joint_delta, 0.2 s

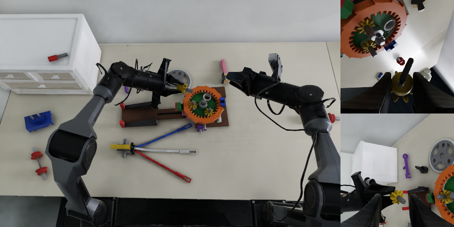R joints -4 86 -61 75 56 -24, 383 -151 294, 52 75 -41, -4 -45 -89, 28. L joints -16 110 -85 -61 58 -42, 395 19 216, 13 -80 -59, 79 -27 54, 21. Camera -11 4 989, 37 5 -93, 2 -100 -4

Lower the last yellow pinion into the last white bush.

R500500500500500500499 L475523474415488431479
